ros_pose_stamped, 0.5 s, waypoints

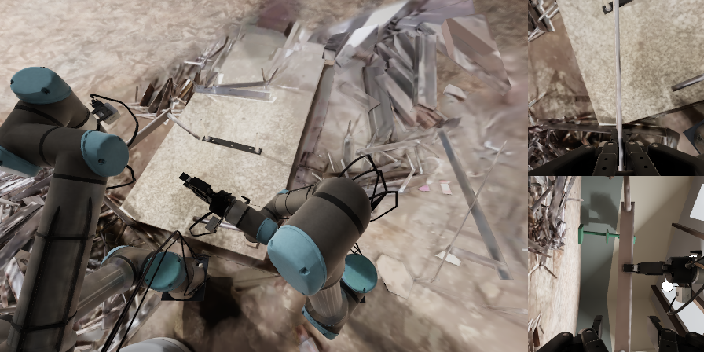R 247 236 441, 49 85 19, -13 -14 98, 57. L 292 451 500, 13 19 -97, -57 -79 -24, 7. Camera -98 -27 1077, 49 2 -87, 1 -100 -2
right_pose: {position: {x: 0.2471, y: 0.2361, z: 0.4409}, orientation: {x: 0.152, y: 0.620, z: 0.739, w: 0.217}}
right_gripper: {position: 0.0575}
left_pose: {position: {x: 0.2922, y: 0.4506, z: 0.5002}, orientation: {x: -0.945, y: 0.305, z: -0.035, w: 0.114}}
left_gripper: {position: 0.0066}

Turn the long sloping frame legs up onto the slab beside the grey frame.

right_pose: {position: {x: 0.2597, y: 0.2838, z: 0.4552}, orientation: {x: 0.167, y: 0.594, z: 0.758, w: 0.209}}
right_gripper: {position: 0.0577}
left_pose: {position: {x: 0.3054, y: 0.4314, z: 0.5026}, orientation: {x: -0.956, y: 0.266, z: -0.035, w: 0.116}}
left_gripper: {position: 0.0004}
